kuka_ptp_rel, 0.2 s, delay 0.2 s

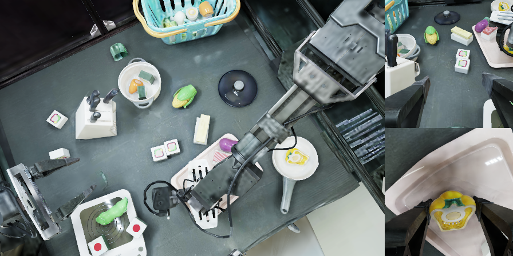R joints 16 30 0 0 58 38, -135 -32 15, 0 -1 -100, 93 -37 0, 45. L joints -1 -38 79 -15 -26 14, 26 176 164, 9 -95 -29, -100 -8 -4, 60. Camera -112 -10 700, 21 -11 -97, -49 -87 0

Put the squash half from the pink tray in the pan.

R: PTP_REL {A1 0.00, A2 -1.53, A3 -0.57, A4 0.04, A5 2.11, A6 -0.01}
R: GRIP(0.0)
